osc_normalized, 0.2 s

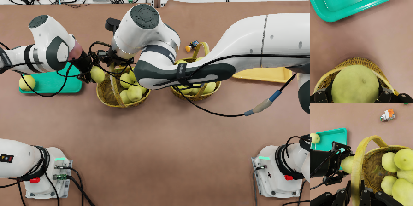R 363 199 278, 19 44 -88, 5 -90 -44, 20. L 395 305 129, -3 -25 -97, 95 -32 5, 71. Camera -53 20 938, 35 1 -94, -1 -100 -1

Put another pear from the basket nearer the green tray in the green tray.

[0.000, 0.000, 0.000, 0.000, 0.000, 0.000, 1.00, 0.051, 0.104, 0.006, 0.014, 0.005, -0.046, 0.31]
